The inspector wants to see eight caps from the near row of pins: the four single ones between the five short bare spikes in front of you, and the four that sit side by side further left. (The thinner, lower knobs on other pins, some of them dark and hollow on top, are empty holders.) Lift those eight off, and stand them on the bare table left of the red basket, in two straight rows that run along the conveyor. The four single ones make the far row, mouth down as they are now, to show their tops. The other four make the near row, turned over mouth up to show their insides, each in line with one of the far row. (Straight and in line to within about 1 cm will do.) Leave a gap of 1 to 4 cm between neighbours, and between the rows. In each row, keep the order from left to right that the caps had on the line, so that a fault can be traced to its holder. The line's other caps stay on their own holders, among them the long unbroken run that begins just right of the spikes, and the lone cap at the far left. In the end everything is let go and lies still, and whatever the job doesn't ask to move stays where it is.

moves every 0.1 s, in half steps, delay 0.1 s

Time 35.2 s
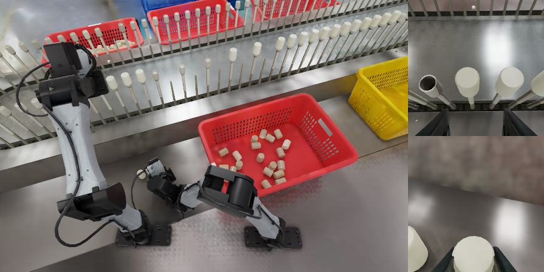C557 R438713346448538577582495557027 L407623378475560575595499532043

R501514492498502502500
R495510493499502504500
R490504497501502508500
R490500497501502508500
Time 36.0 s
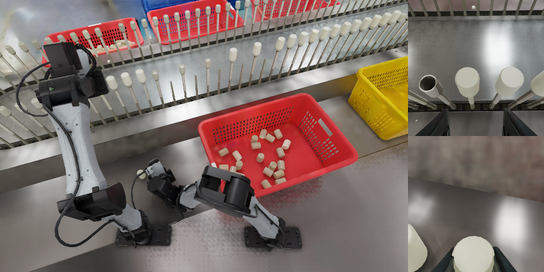C557 R437715347448538577582496557027 L407623378475560575595499532043

R497500494
R497500494
R497500494
R497500494
R497500494
R497500494
hold
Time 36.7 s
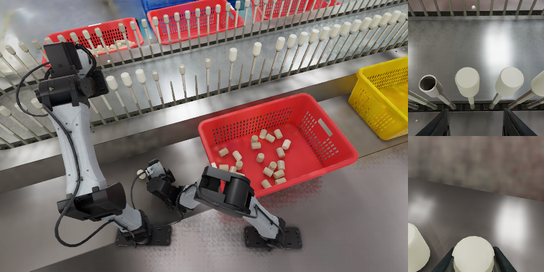C557 R437714346448537577582497557027 L407623378475560575595499532043

hold
hold
hold
R500502500500500500515
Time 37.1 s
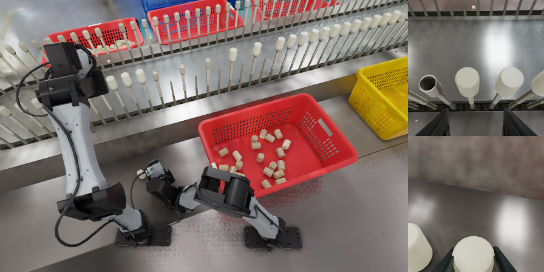C557 R437714346448537577582497557027 L407623378475560575595499532043

R500500500500500500515
R500500500500500500509
hold
hold
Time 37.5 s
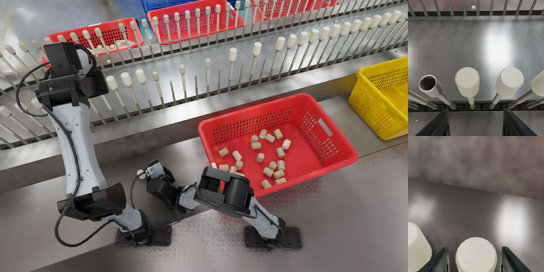C557 R437715346448537577582497556042 L407623378475560575595499532043

hold
R498472502503500506500
R496444501504500513500
R495410503506500517500
R494376503507500521500
R499338506507500521500
R505320509506500517500
R505358509506500515500
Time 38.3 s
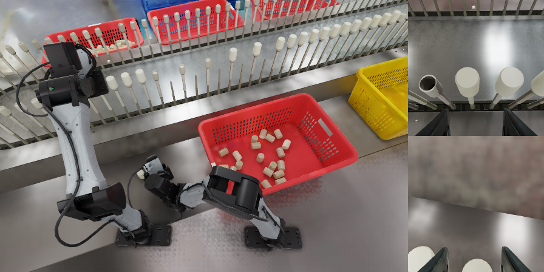C557 R437699346447535577583499556042 L407623378475560575595499532043

R508356513506500515500
R520362515503500508500
R535344525503500508520
R527360524506500515520
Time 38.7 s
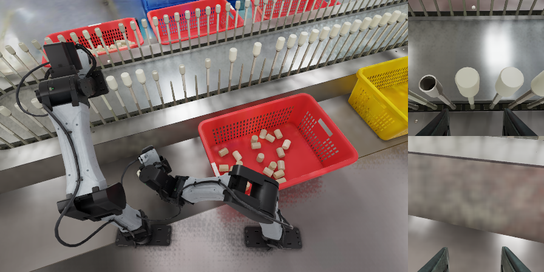C557 R438683346448535578583499556052 L407623378475560575595499532043

R538358533506502515509
R559384540503502505500
R583382556503504505500
R587384560505506509500
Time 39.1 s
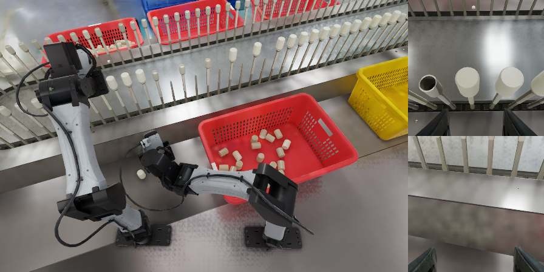C557 R446668353451535580585501552061 L407623378475560575595499532043

R579398553507504509500
R571422544505502505500
R551448529
R552446529504498503500
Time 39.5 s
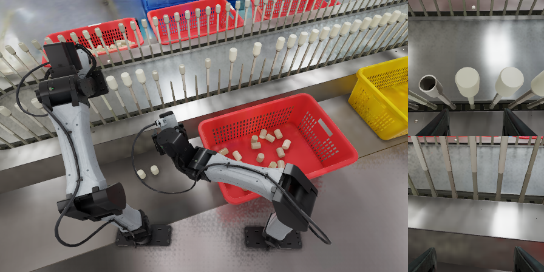C557 R458658362456534583588502547061 L407623378475560575595499532043

R558440534504498503500
R571430542505500505500
R556432530507500507500
R555434528507498505500
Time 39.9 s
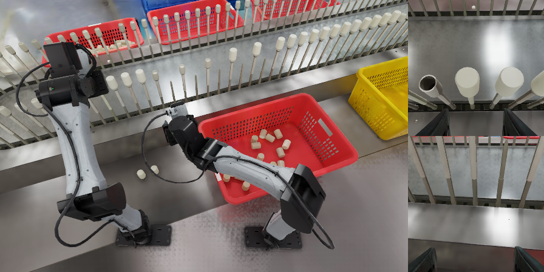C557 R468654369459535584590502543061 L407623378475560575595499532043

R560440531506500503500
R571436538506500503500
R557438528508500503500
R555434526508498503500
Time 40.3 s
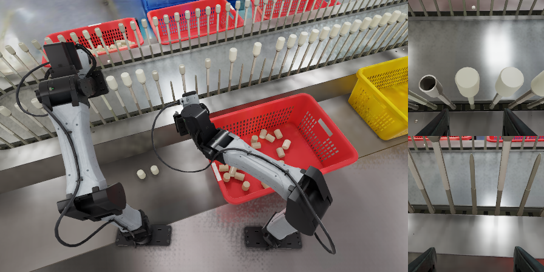C557 R477650376463536586592502539061 L407623378475560575595499532043

R559438528508498501500
R570436536508500501500
R557438524508498503500
R556436522508498503500
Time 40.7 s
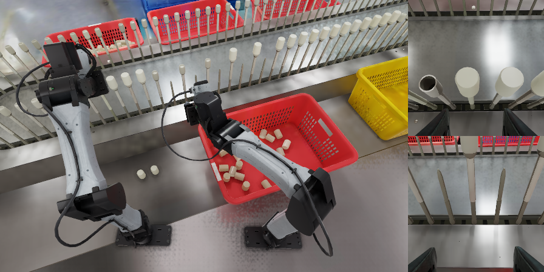C557 R486647383467537587594501535061 L407623378475560575595499532043

R559436524508498503500
R570432534508500501500
R553442523508498501500
R549446523508496501500
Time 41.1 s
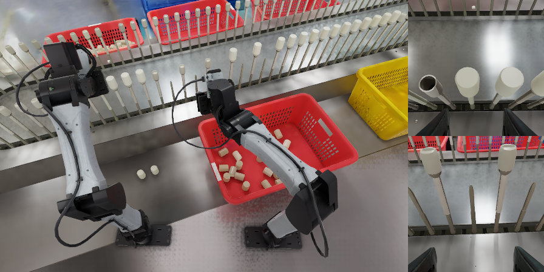C557 R496640389470536588595502531061 L407623378475560575595499532043

R555456528504498499500
R566454537505500497500
R548462531
R544472530503496496500
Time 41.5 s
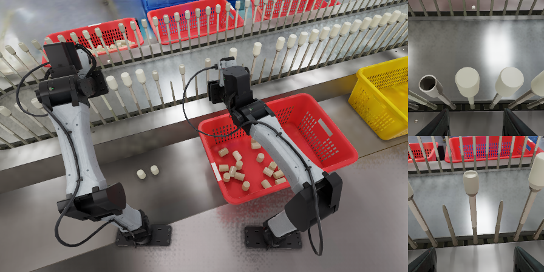C557 R506634395474535590596502528061 L407623378475560575595499532043

R550472535501496496500
R563466543503498496500
R545470528505496497500
R538474533505496497500
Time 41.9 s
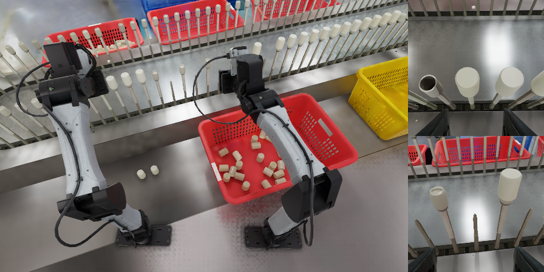C557 R516630401477536590597501524061 L407623378475560575595499532043

R540478546503496496500
R547480555503498496500
R531496565501496496500
R509506568503494496500
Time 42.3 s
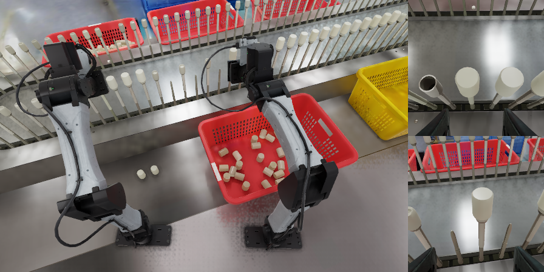C557 R522628410479536591598500522061 L407623378475560575595499532043

R495512568503492496500
R497512548501492496500
R501502538503492496500
R502494533505494497500
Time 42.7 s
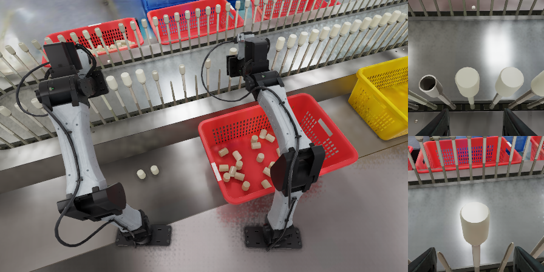C557 R520633420478538590597500523061 L407623378475560575595499532043

R502494531506494497500
R502504527502494498500
R503504523502494498500
R502498518
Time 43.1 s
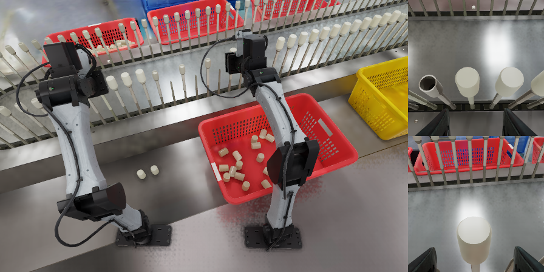C557 R520634425478537590597500524061 L407623378475560575595499532043

R500494516504496499500
R500492516504498499500
R498496516
R498498514502500500500
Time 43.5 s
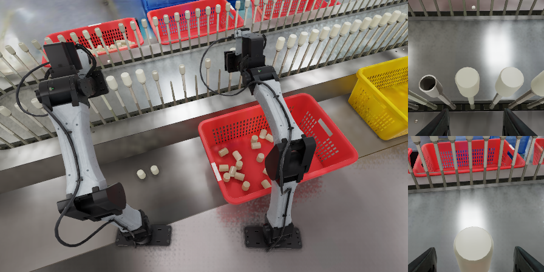C557 R519634427478537590597500524061 L407623378475560575595499532043

R501498510
R503496505
R504496501
R504494501
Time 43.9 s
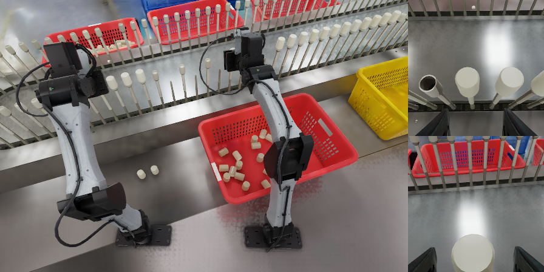C557 R519634429478536590597500524061 L407623378475560575595499532043

R504494501
R504494501
R504496501
R504498501
R504498501
R504498501
R504498501
R504498501
R504498501
R504498501
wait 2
R500498500500498500495
R498498500500498500495
R498498500500500498491
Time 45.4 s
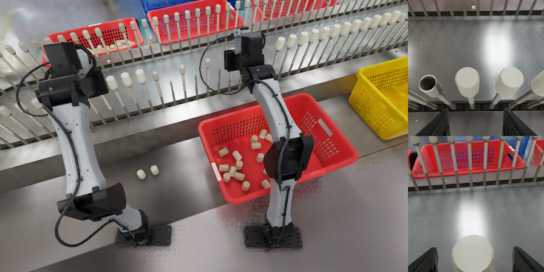C557 R519634429478536591597500524057 L407623378475560575595499532043

R498498500500500498491
R500500500500500500491
R502500500500500500491
R500502500500500500491
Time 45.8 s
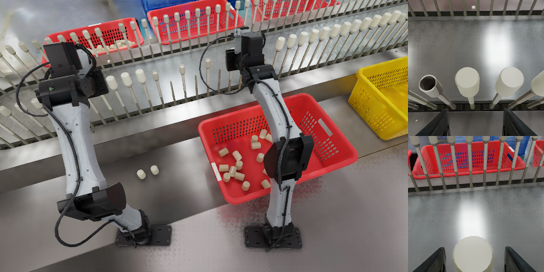C557 R519634429478536591597500524043 L407623378475560575595499532043

R500502500500500500491
R500502500500498498491
R500502500500500498491
R500502500500500500491
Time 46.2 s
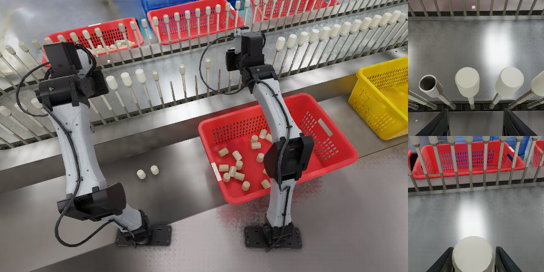C557 R519634429478536591597500524029 L407623378475560575595499532043

R500502500500500500491
R500502500500500500491
R500502500500500498495
R500502500500500498495
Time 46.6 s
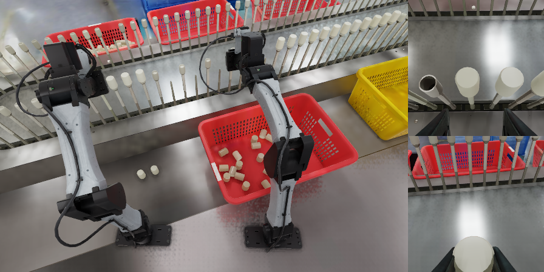C557 R519634429478536591597500524027 L407623378475560575595499532043

R500502500500500500495
R500502500500500500506
R500482500504498501500
R500462500506498501500
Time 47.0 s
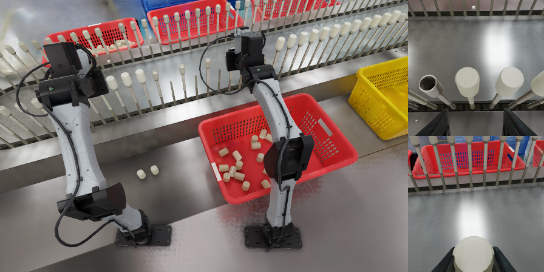C557 R519633429478536591597500524027 L407623378475560575595499532043

R501442490512500502500
R504434482516500502500
R498442455518498502500
R491434430520496505500
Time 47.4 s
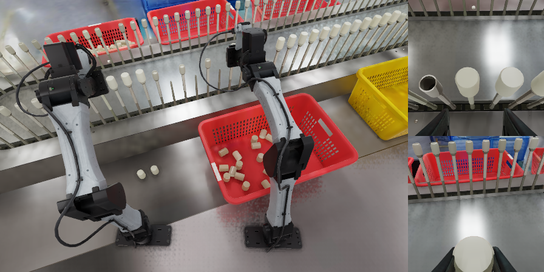C557 R519628429477530593597500524027 L407623378475560575595499532043

R493440422516496504500
R473448416512492502500
R457472413506490501500
R447494412500488500500
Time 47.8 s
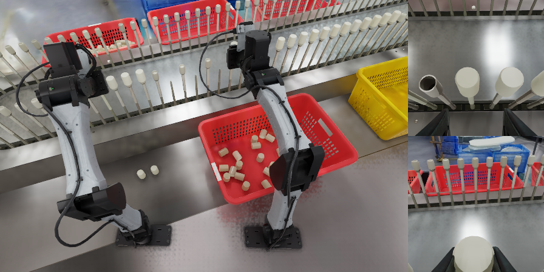C557 R516622418474525593596499528027 L407623378475560575595499532043

R463494434502492500500
R467492435502494500500
R465494429502496500500
R453498417500494500500
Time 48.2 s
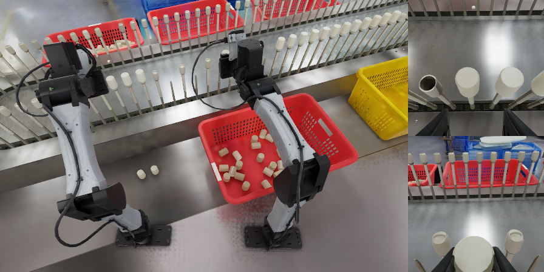C557 R508624408469527591594499533027 L407623378475560575595499532043

R467490433
R471494435504498503500
R467504435502498502500
R454514425498496502500
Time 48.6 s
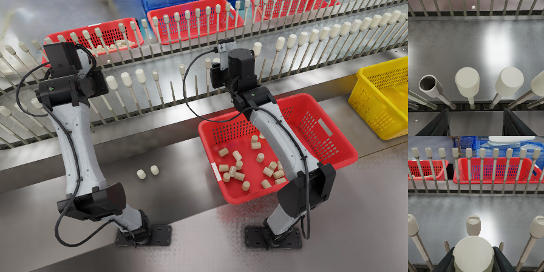C557 R500625399465527589593498537027 L407623378475560575595499532043

R467506443
R469508445502500502500
R467516445500502502500
R452526435
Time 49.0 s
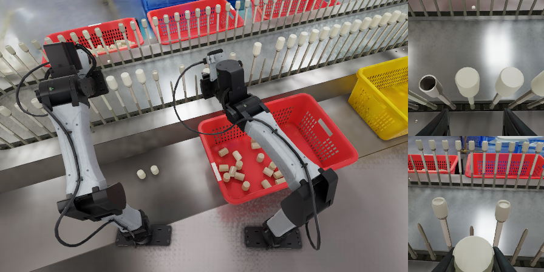C557 R491628391461529588591497541027 L407623378475560575595499532043

R471516450500502502500
R474516452499502504500
R473518450
R456524439499500504500
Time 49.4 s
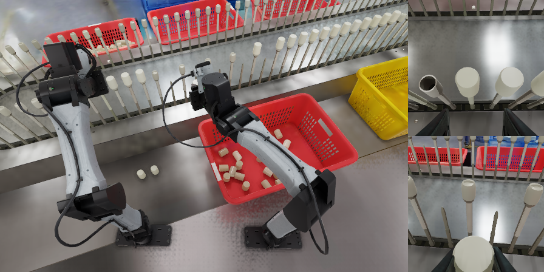C557 R483633384460530586590497543027 L407623378475560575595499532043

R470520452
R474520456498504502500
R470522453500504502500
R455530443498502502500
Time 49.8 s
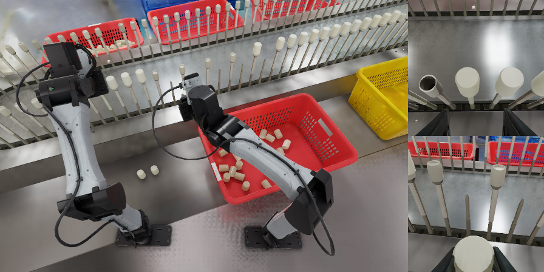C557 R475637376458531585589497545027 L407623378475560575595499532043

R472526456
R473530460498504502500
R469542461
R454554451496502499500
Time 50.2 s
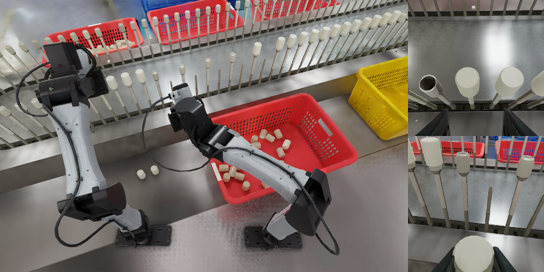C557 R467640369456531584588497547027 L407623378475560575595499532043

R467550463494502497500
R470560468494504497500
R470566468494504497500
R461578458494502497500
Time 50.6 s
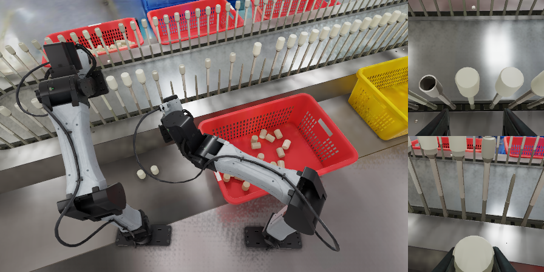C557 R460646363455531583587498549027 L407623378475560575595499532043

R474566468494502497500
R479570473494504497500
R481574475
R474590468496502497500
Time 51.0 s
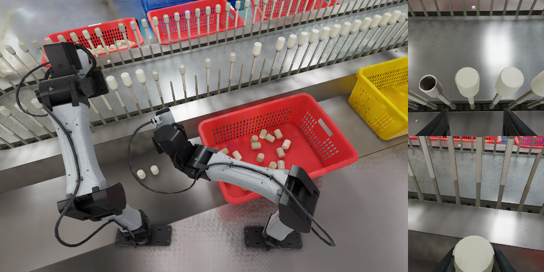C557 R454654358453532583587499550027 L407623378475560575595499532043

R483580474495502493500
R493582479495502493500
R495582481
R493598477
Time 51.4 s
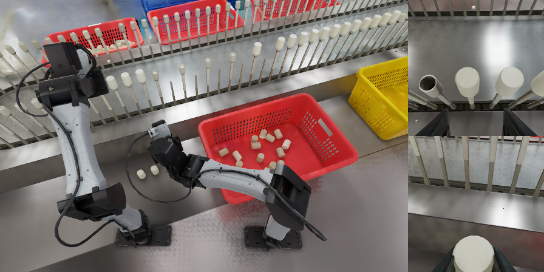C557 R450664355453532582586499550027 L407623378475560575595499532043

R497588479497504494500
R504588484497504494500
R510584487
R512600487497504494500
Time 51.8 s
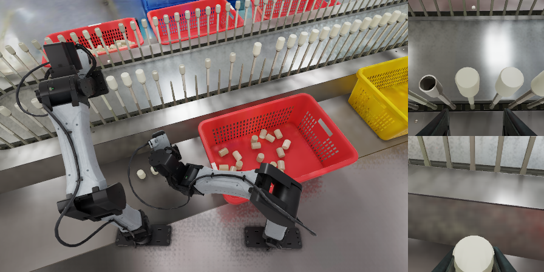C557 R448676353453532582586499550027 L407623378475560575595499532043

R512588486495502491500
R514586486495502491500
R514582486
R514600484497502495500
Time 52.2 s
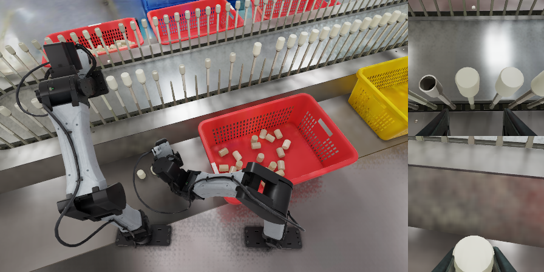C557 R449688352453533582587498550027 L407623378475560575595499532043

R516586484495502491500
R518584484495502491500
R516576486
R516586486499502496500
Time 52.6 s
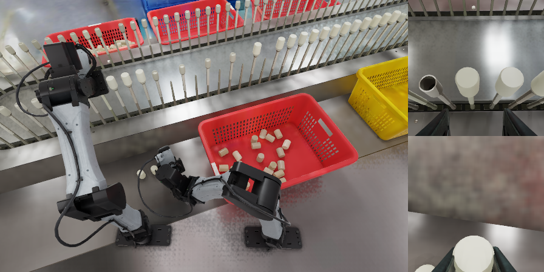C557 R449699352453534582586498550027 L407623378475560575595499532043

R520584485497502492500
R520570485497502492500
R518552486497502494500
R518548488499502494500
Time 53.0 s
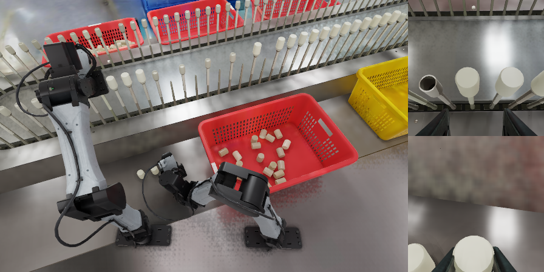C557 R450709351454536581586496550027 L407623378475560575595499532043

R518544488499502496500
R518542486497502494500
R518532488497502494500
R509520491500502498500
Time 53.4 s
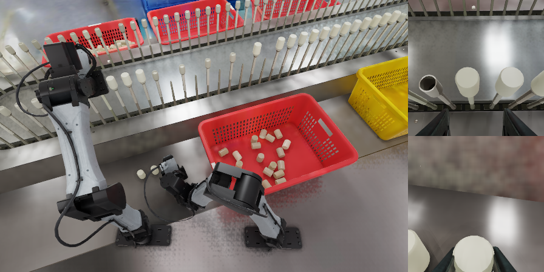C557 R451714351454537581586496550027 L407623378475560575595499532043

R503514492500502500500
R499514494500502502500
R494508497501502504500
R494502497
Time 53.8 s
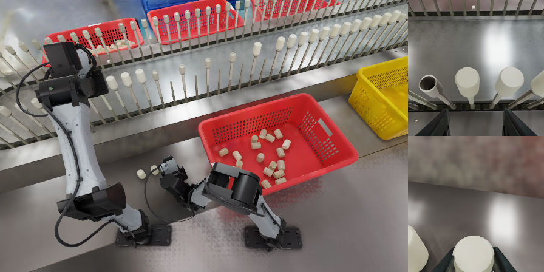C557 R451715351454536581586496550027 L407623378475560575595499532043

R497500495
R499500494
R499500496
R499500494
R499500496
R499500496
R499500494
R499500494
R499500494
R499500496
R499500496
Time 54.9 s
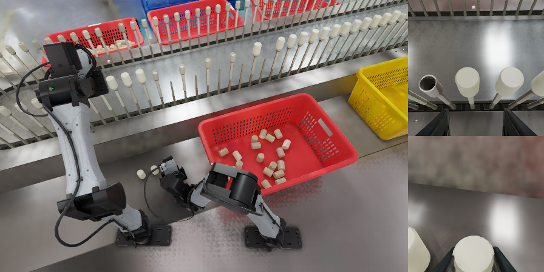C557 R450715351454536581586497550027 L407623378475560575595499532043

hold
hold
hold
hold
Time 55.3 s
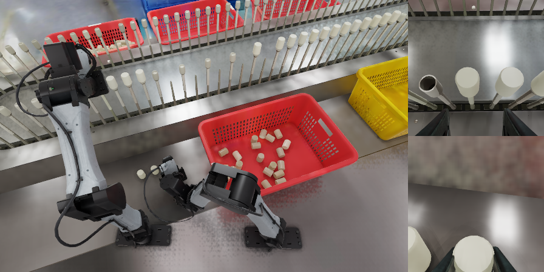C557 R450715350454535582587497550027 L407623378475560575595499532043

hold
hold
hold
R500500500500500500515
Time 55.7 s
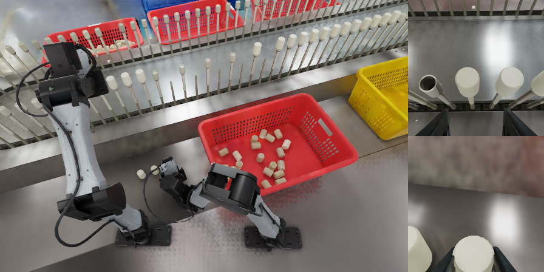C557 R450715350454535582587497550027 L407623378475560575595499532043

R500500500500500500515
R502500500500500500509
hold
hold
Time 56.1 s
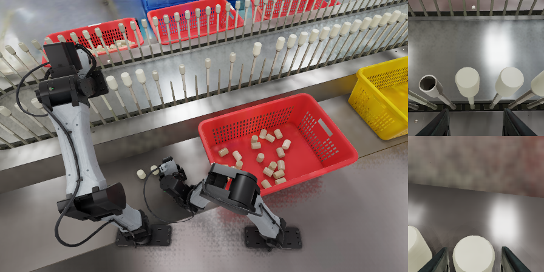C557 R450715350454535582587498550042 L407623378475560575595499532043

hold
R498474500501500504500
R496446501505500511500
R494412503506500517500
R493380505509500521500
R499348506507500519500
R507338507504500513500
R511324510505500511500
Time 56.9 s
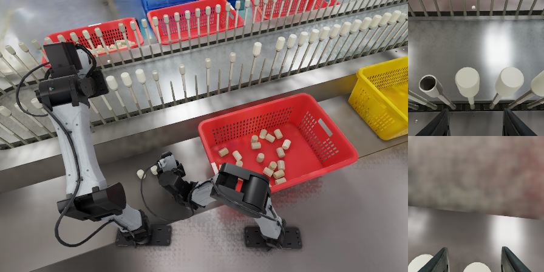C557 R450699350453532582587500550042 L407623378475560575595499532043

R510316514506500515500
R524324519506502513500
R539334528505502509500
R561350543503504506520
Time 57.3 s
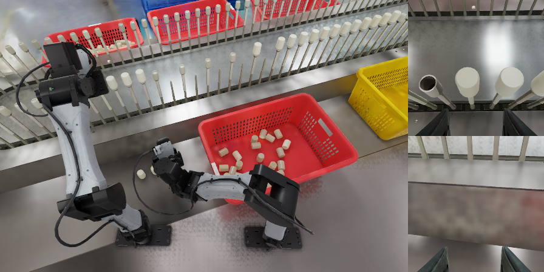C557 R452675352454531583588501548042 L407623378475560575595499532043

R574358551505506509520
R578386551505506507509
R574412547505504505500
R571432542504502501500
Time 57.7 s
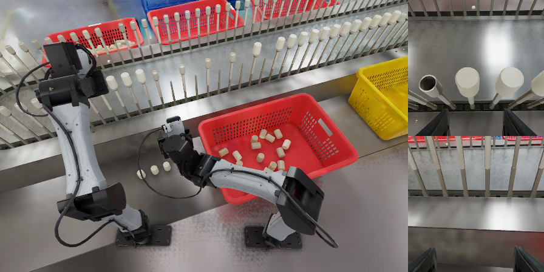C557 R464659361459529587591504542061 L407623378475560575595499532043

R551450527
R551448527504498501500
R558446532504500501500
R573442540504502501500
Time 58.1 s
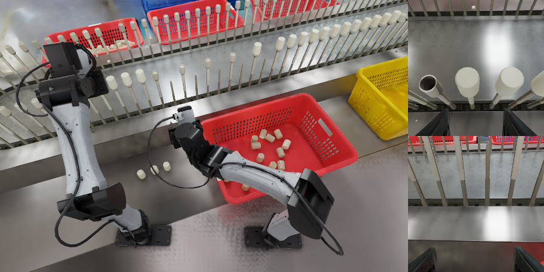C557 R472656367463531587592503538061 L407623378475560576595499532043

R557444528506500503500
R555444526506500503500
R559448528506500501500
R571446538506502499500
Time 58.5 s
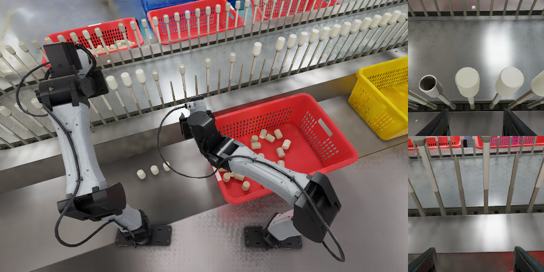C557 R482652374467531589594503534061 L407623378475560575595499532043

R557448526506500499500
R555446524506500501500
R559446526506500501500
R572444534506502499500
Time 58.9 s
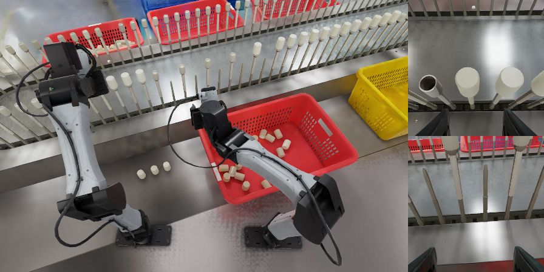C557 R492649381472532590596503529061 L407623378475560575595499532043

R556448522506500499500
R554446521506498499500
R559448524506498499500
R572444534506502499500
